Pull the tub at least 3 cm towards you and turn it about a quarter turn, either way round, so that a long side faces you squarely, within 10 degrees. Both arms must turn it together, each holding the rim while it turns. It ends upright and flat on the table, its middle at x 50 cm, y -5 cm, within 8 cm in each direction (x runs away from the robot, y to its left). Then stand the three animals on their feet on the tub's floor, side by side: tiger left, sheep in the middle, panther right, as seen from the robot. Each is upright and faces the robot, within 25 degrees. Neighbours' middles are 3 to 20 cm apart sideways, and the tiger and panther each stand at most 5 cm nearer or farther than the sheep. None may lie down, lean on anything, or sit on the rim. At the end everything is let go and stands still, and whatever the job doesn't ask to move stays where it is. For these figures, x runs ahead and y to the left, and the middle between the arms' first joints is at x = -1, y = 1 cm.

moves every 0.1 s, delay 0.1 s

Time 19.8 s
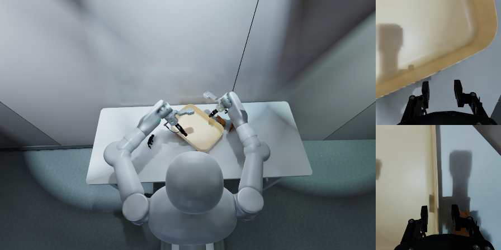C560 R539795442473593526567499574034e582734350 L495789402541591492548471417035e419726345

L498509499497502508500e518482506
L500509500498502508500
L498507501499501507500
L499507500498501506500
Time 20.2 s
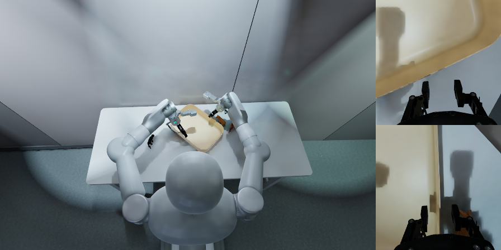C560 R539795441472593525567500574034e582734350 L494792401532594488549473417035e425720347

L500504500499501504500e513485502
L499504500499501507500e521480503
L496506502498502512500
L499504501498502508500
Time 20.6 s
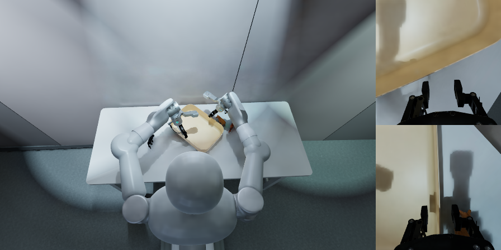C560 R539795442472593525567500575034e583734350 L494794400523596484550474417035e432715349

L499501502504518499500
L498500502507535494500
L498500500507541494500e505486498
L499500500508541493500e504489498
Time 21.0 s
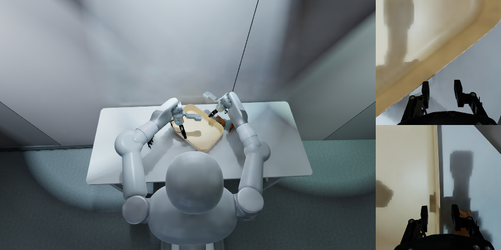C560 R539795442472593525567500575034e583734350 L494795401519597483518479404035e437712349

Re500494501 L497499501509541493500
Re500494501 L498500499508541493500
R503500501 L499500499507540494500
L499500500507540493500
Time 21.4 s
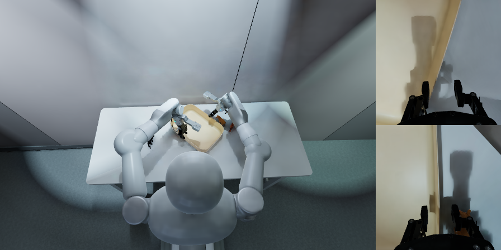C560 R540795442473593526567499575034e583733350 L494795401518597483449495414035e437709349

R499501499 L500500501504523496500
R498501499 L500500500501505499500e503497500
hold
hold
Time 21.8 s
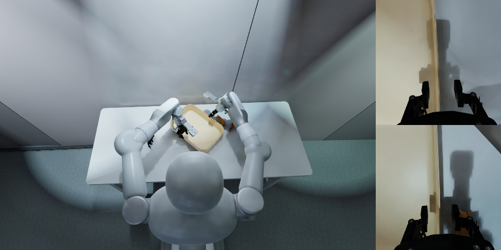C560 R539795441472593525567500575034e583733350 L494795401518597484434500425035e438709349

hold
hold
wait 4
R498513502498500499500 L503513501503500503500
R496526505496500497500 L506526501506500507500
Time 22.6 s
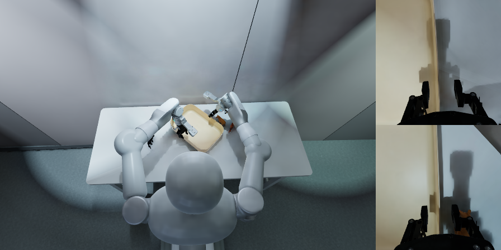C560 R539796442472593525567500574034e581733350 L494796402518597485434500425035e438709349

R493531505497500497500 L505532496504501506500
R492530506 L504531495
R496524503 L500522497
R496516500 L500514498
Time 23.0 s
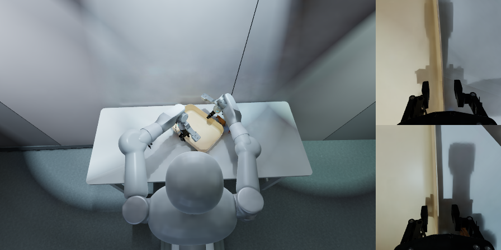C560 R536806445475594523567500575034e570734353 L496807401512599489433500426035e442712350

R499508500499500500466 L499506501500499500466
R500504499499500500466 L499503501500499500466
R500502499500500500479 L499500501500499500478
hold
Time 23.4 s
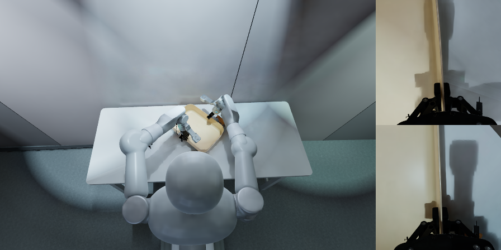C560 R536809445475594522567500575004e566735353 L497809400512599489433500426004e442713350

hold
hold
R501498500 L498498501
R501495500 L498495501
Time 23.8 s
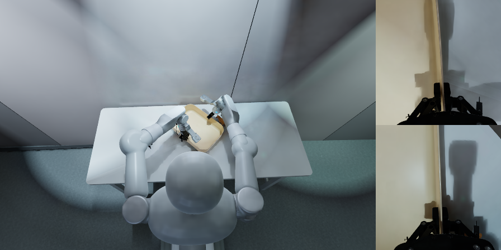C560 R536809445475594522567500575004e567735353 L497809400512599489433500426004e442713350

R500494499500499500497 L500494498500498500497
R499493499500497500497 L501494495500497500497
R497496496500494499497 L505496488500494500497
R495497495501491499497 L507498483501491500497
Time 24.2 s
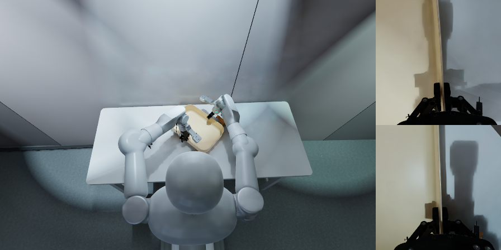C560 R535808444474594521564501577004e568735353 L498808398512599488436499423004e441712350

R491498491500487500497 L511499475501487500497
R489499488500485500497 L513498470500485500497
R493499492500491500497 L507498482500492500497
R493499491500490500497 L509498482500491500497
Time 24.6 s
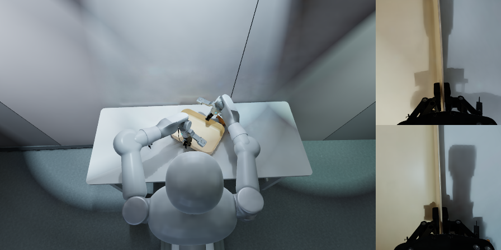C560 R531807440471594516550501586004e570734353 L502808388514599491450499413005e437708349

R490499488500486500497 L515499475501486500497
R493499491500490499497 L510498482501491500497
R492499490500490499497 L510498482500491500497
R488499486501485500497 L515498476500485500497
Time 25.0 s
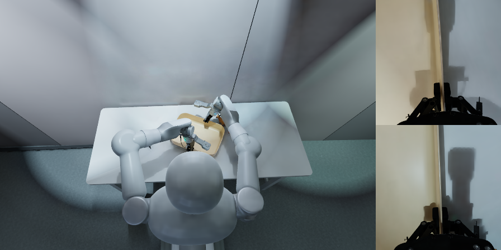C560 R527807435468594511534501594004e572734352 L508807379515599494466499406005e435708348

R486500481501483500497 L519499471500483500497
R486500480500483500497 L519499472500484499497
R485500480500483499497e501493501 L520500475500484499497
R484500481500483499497e498491502 L520499477500484500497
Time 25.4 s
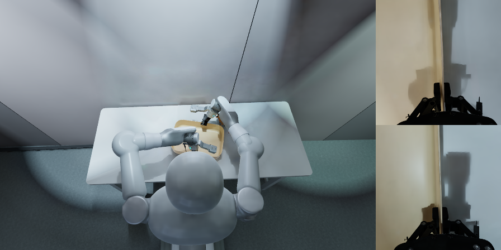C560 R522807428466594504513500599004e573734352 L515807369516599497488499401005e435712349

R485499485500483499497 L520499483500484499497
R485500487500483499497 L520500487500485499497e509519502
R489501491500488500497 L515501492500489499497e512501502
R493501495500493500497 L508501498501494500497
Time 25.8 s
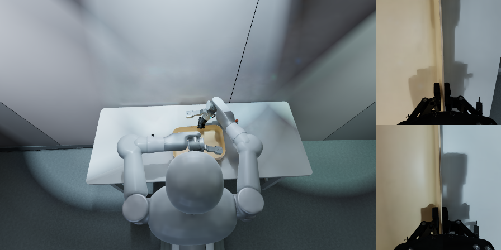C560 R516807422467594496489500599004e571732353 L523807362517599501511499401005e436722350

R497500498500497500525 L504500500501497500525
R499500499500499500525 L502500500500499500525e503496500
R500499499500500500518 L502499501500500500519e502495500
L501499503
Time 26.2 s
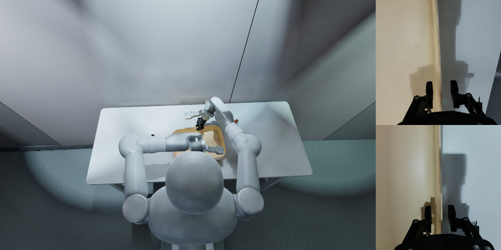C560 R514807421467594495485500599027e570732353 L524808362516599502515499401028e438721350

hold
hold
hold
R500488500 L500488501
R500476500 L500476500
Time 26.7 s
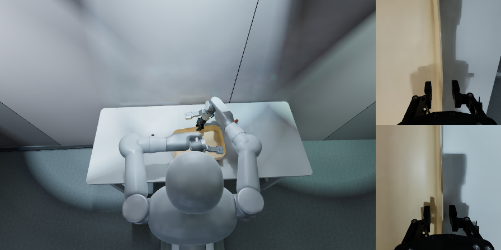C560 R515807421467594495485500599027e570731353 L524807362516599502515499401028e438720350

R499466501e504475501 L501466501e500466496
R499462501e503472501 L500462501e500459494
R504477503 L499476503
R502493501 L499493501
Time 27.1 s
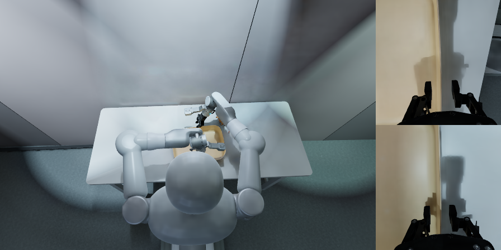C560 R514794421467594495485500599027e572724353 L524795362516599502515499401028e438710349

R500501498
hold
hold
hold
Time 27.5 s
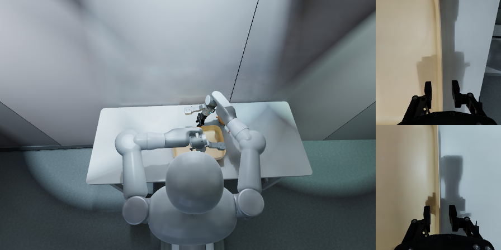C560 R514793421467594495485500599027e573722353 L524794362516599502515500401028e438708349

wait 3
R504500500500505501513 L493500504499495500515
R507500500501510503513 L487500507498490499515
R513499500501512504508 L478500514498488500510e486481493
R516499498500512504500 L471499517498487501500e485476491
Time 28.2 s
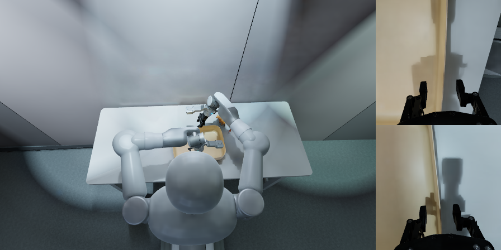C560 R517793421464593499495499600038e578723352 L520794363517599501524497403042e435707348

R515499498500511504500 L469498521500488501500
R515499499500511504500e524496491 L469499519500488501500
R516499499500511504500e523495490 L469500518500488502500e488480490
R520498500501511502500 L468500519501488502500e492475488
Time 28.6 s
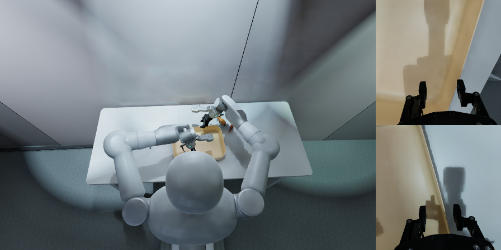C560 R523793421459591505512500599039e588723349 L508794370515599502541495409043e429701345

R511498500500507502500 L479499513502493502500
R510499499500507502500 L478500512502493502500
R513500499500510502500 L473500514502490502500
R518499500499512503500 L467500518502488503500e494483490
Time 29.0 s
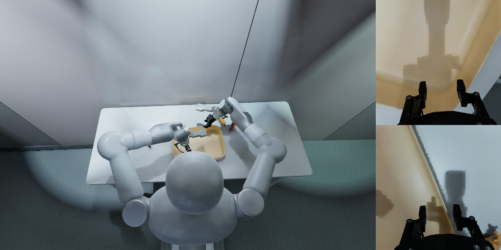C560 R528792421458590511525500597039e595723346 L497794375511599505552498415043e426694341

R509499500499507502500 L481500511501493502500e502483492
R510500500499507502500 L479500511503493503500
R512500500499510503500 L473501514504490503500
R518500500499512503500 L466502516504489503500
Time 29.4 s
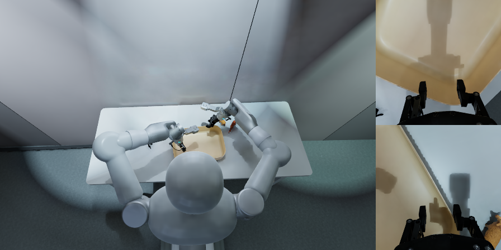C560 R534792421456589515538503593039e601724342 L487794380507599509563503422043e424689338

R509500499500507501500 L480501510502493502500
R509500500499507501500 L479501509502493502500
R511500500499510502500 L472502512504491502500
R517500501499512502500 L466503514505489503500e480507495
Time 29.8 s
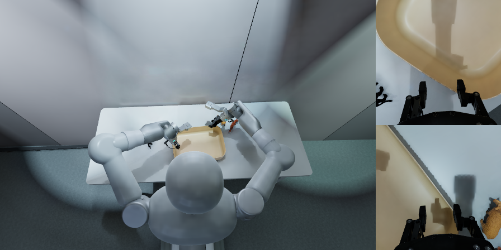C560 R540792421457588520552506585039e606726339 L474795385501599514573509432043e420689336

R509500500499507501500 L480502508503493502500e484510498
R509500501499507501500 L482503506502493501500
R511500501498510501500 L473504509503491502500
R516501501498512501500 L465504512505489503500
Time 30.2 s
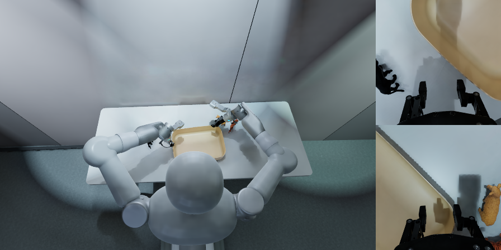C560 R544792421458588523561508579039e608728336 L465796388496598518579514441043e414691334

R508501500499507501500 L479502507503494502500e483513497
R509501500499507500500 L480503507503494502500e481518497
R511501501498510500500e504498496 L474505509504491501500
R514501501498512501500e505497495 L467506510505489502500
